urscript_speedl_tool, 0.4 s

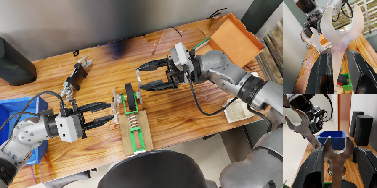R 3 498 204, -98 -1 -20, -21 5 98, 39. L -69 505 127, 95 8 29, 23 43 -87, 20. Camera 698, 0 95 31, 100 0 0

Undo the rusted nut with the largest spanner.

speedl(in_tool([-0.001, -0.021, -0.001, 0.00, -0.01, -0.12]), a=5) # right
rq_move(255) # right
speedl(in_tool([0.001, 0.006, 0.000, 0.01, 0.00, 0.03]), a=5) # left
rq_move(255) # left
